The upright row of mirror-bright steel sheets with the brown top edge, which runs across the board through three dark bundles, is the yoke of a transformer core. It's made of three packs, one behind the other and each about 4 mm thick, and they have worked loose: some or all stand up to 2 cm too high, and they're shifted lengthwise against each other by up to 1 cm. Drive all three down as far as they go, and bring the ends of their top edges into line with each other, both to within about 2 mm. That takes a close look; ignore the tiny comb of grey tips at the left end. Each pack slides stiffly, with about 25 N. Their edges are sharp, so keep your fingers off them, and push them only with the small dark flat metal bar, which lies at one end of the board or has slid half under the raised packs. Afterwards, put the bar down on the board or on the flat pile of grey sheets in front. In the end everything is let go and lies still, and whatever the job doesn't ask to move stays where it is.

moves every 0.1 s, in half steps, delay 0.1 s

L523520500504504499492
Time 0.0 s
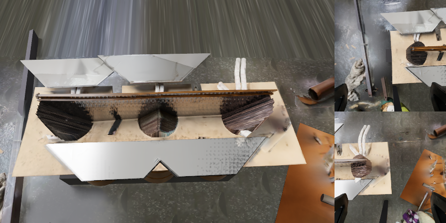C562 R589564310498588548600500504098 L412566301499589545600499502098

L545540499511510498492
L562552499516512497495
L564538504526512499491
L562528516532510499491
L561530519533508497495
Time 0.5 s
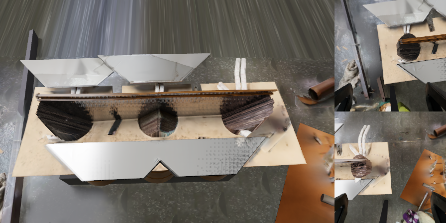C562 R589564310498588548600500504098 L423578298506589545600497492085

L560532521531506496490
L560532523531506496491
L559530525533506497500
L557530524534506495491
L559528525534504495491
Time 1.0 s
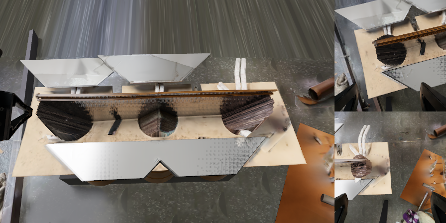C562 R589564310498588548600500504098 L437591297513584553598497481072

L559526525534504493495
L563524526534504493491
L561524526535504491491
L562522528535504491495
L561522530536504489490
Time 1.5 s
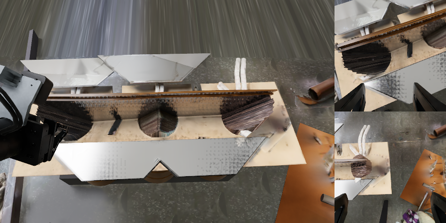C562 R589564310498588548600500504098 L450604296520578559595498470057

L565520532536504487491
L565520533536504487500
L563526539534504489494
L558530546534502487494
L545514546531500485500
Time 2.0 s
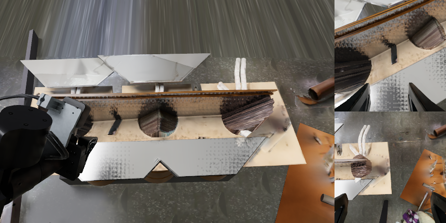C562 R589564310498588548600500504098 L462617297527571565592501461044

L540508550531496485500
L539504558531494483500
L534516559529494485500
L528518554525494483500
L524502551525496483500
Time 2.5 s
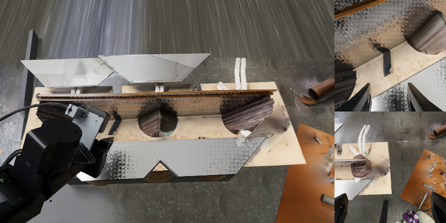C562 R589564310498588548600500504098 L468630302529566569592502460043

L520480545525496483500
L518478540524496485500
L513484534519496488500
L508496531516496491500
L504498525513496492500
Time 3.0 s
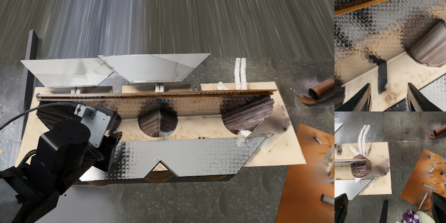C562 R589564310498588548600500504098 L472633307532560574592500460043

L504496525513496492500
L502494524513496494500
L502496524513498494500
L502494524511496493500
L502490520510498495500
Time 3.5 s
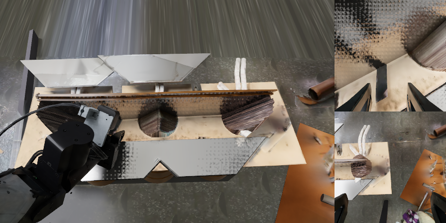C562 R589564310498588548600500504098 L472636309532558575592500461043

L503486516510498495500
L504482514510498495500
L502486513508498496500
L500488511508498496500
L500488511508498496500
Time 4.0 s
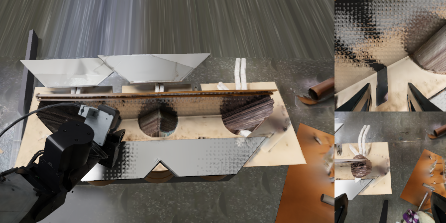C562 R589564310498588548600500504098 L473636310533556576592499461043

L499490510507498498500
L497494508
L496498505
L497500501
hold
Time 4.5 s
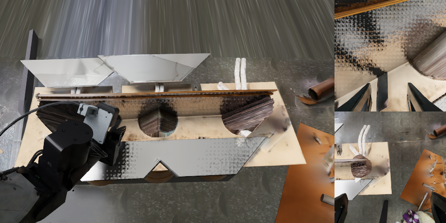C562 R589564310498588548600500504098 L473634312534553578592499461043

hold
hold
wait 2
L494516494492502504500
L491528490485500507500
L488536487481500510500
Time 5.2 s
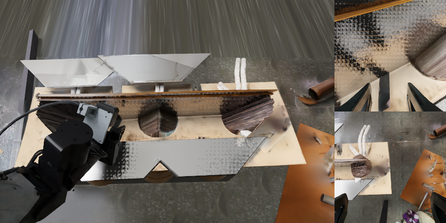C562 R589564310498588548600500504098 L472634312532553578593500462043

L490534486482502509500
L493532491482500509493
L493532495480500508493
L497526497483500507500
L499522502484500503500
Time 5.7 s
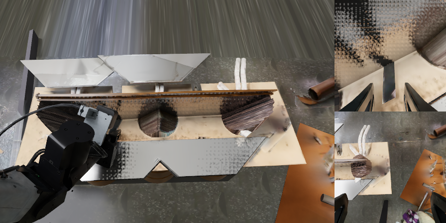C562 R589564310498588548600500504098 L470638311529559575593502463037

L499522502484500503500
L501520503484502503500
L506520500484502503500
L508516501487502502500
L512512502489502500500
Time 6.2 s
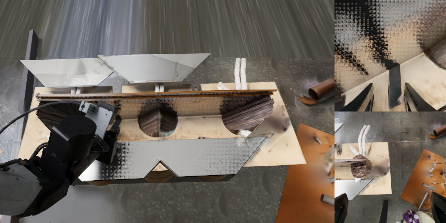C562 R589564310498588548600500504098 L469639312526562574594502465037

L511512500490502499500
L510512497490504499500
L508512494490504499500
L508512494490504499500
L506512496490502499500
L506512496490502499500
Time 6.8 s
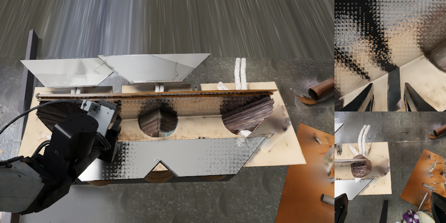C562 R589564310498588548600500504098 L470639313526562574594502465037

L506512494490502499500
L505512493492502499500
L501510492492502499500
L499510491494500500500
L499510491493500502500
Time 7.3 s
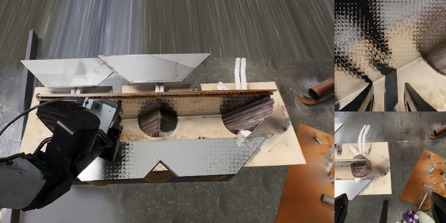C562 R589564310498588548600500504098 L471639314528563572593501464036

L497510490
L497510490
L497510490
L497508490
L498506493497500501464
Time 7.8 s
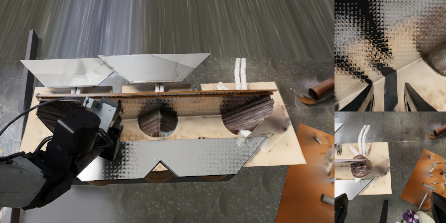C562 R589564310498588548600500504098 L471639314528564572593500464036

L498504495497500501464
L498504495497502501488
L495502496497500501487
L498502495497502501487
L499500496
L498500493
L498500489
L499500485497506501490
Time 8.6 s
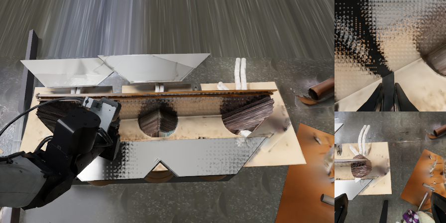C562 R589564310498588548600500504098 L471639314528564572593500464014

L499502478497508501490
L502502475498518499490
L507502473498530499490
L509500475498538499490
L511500476500544500490
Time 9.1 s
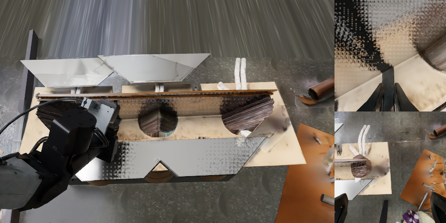C562 R589564310498588548600500504098 L471639313532565569592498460014

L514502473501550503490
L517504470501554503490
L521506465499556502490
L520508462497558503490
L519510464497556503490
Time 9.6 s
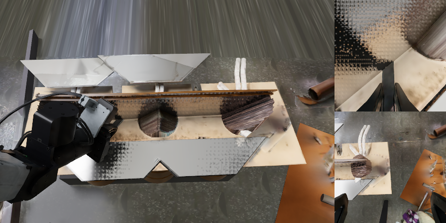C562 R589564310498588548600500504098 L470639312546565561581497441014

L519510464495554502490
L517508470497550501490
L516508474499548502490
L512502485505544504490
L510498497509542503490
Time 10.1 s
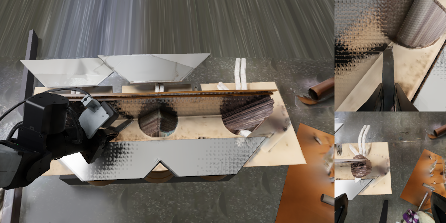C562 R589564310498588548600500504098 L472639309560566546564496423014

L510498497509532503490
L510498497510524501490
L508500494508516501490
L507498498508512501490
L508498501508510501490
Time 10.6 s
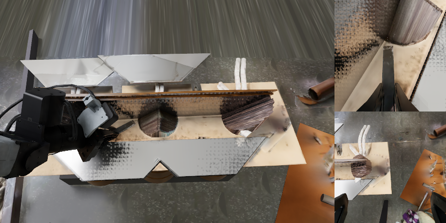C562 R589564310498588548600500504098 L472639309565566539554497416014

L506498502508508501490
L505498504506506500490
hold
hold
hold
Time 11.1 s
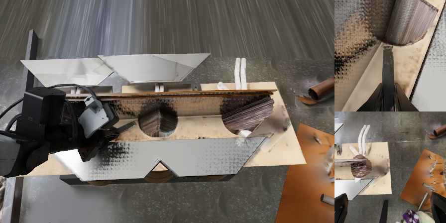C562 R589564310498588548600500504098 L473639309566565538551499414014

hold
L501488498
L499478496
L503464486
L505448480502502501490
L515432463504508499490
L524420456507512498490
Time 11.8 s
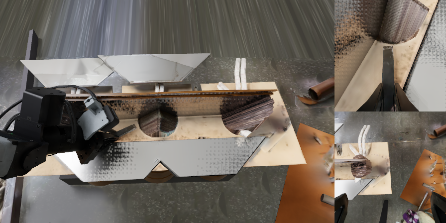C562 R589564310498588548600500504098 L473637306565567535550496413014

L522432463510510497490
L537444466507512498490
L554454468507514498490
L550458477508510496490
L559454500512506496490
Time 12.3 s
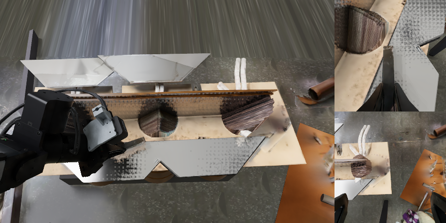C562 R589564310498588548600500504098 L480631295569568524538495408014

L569452520515504493490
L584454526517504493490
L594460529515506493490
L595464531515504493490
L597458537519502490490
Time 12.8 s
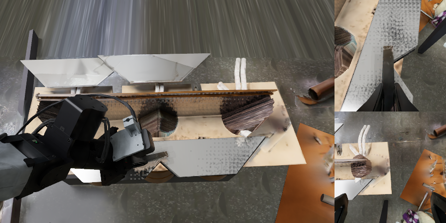C562 R589564310498588548600500504098 L493632289570570514526493404014

L603454539519502488490
L606454537520504486490
L602454540520504486490
L600464542519500483490
L598474541519498483490
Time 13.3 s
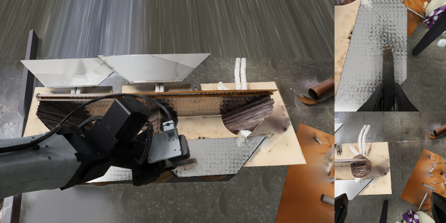C562 R589564310498588548600500504098 L510633288570571506515493401014

L588488544518494485490
L579494547519490483490
L557490548518488485490
L537492540515486488490
L520498533511486493490
